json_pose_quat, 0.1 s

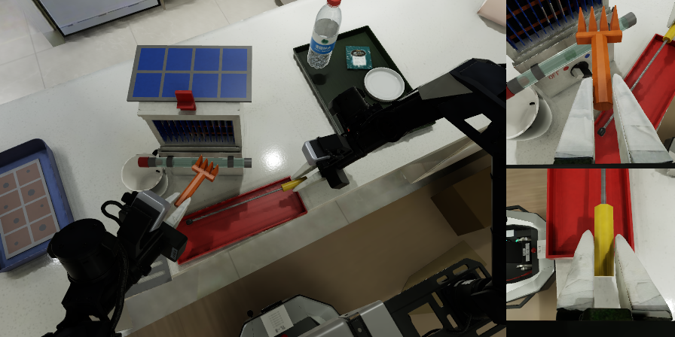R 348 -140 57, 5 76 -64, 100 -9 -2, 16. L 362 99 200, 54 -73 -42, -82 -56 -8, 15. Camera 174 48 717, 34 -16 -93, -42 -91 0
{"right": {"position": [0.348, -0.140, 0.057], "rotation": [0.293, -0.671, -0.610, -0.305], "gripper": 0.016}, "left": {"position": [0.362, 0.099, 0.200], "rotation": [0.221, 0.736, -0.413, 0.489], "gripper": 0.015}}

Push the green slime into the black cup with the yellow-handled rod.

{"right": {"position": [0.347, -0.175, 0.065], "rotation": [0.287, -0.688, -0.591, -0.309], "gripper": 0.000}, "left": {"position": [0.354, 0.101, 0.166], "rotation": [0.244, 0.734, -0.449, 0.447], "gripper": 0.000}}
